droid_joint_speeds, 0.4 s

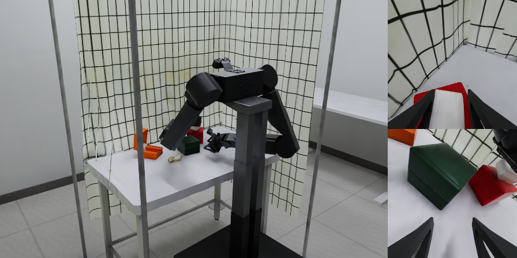R joints 26 5 21 -111 32 -1 22, 288 -91 62, 90 15 -40, 34 -82 46, 52. L joints 38 -1 -58 68 32 -9 -22, 489 -185 132, 45 -81 -37, -87 -49 1, 45. Camera -1073 1159 834, 72 -61 -34, -64 -76 0

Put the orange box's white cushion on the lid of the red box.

[0.00, 0.00, 0.00, 0.00, 0.00, 0.00, 0.00, 0.48, 0.00, 0.00, 0.00, 0.01, 0.00, 0.01, -0.02, 0.69]
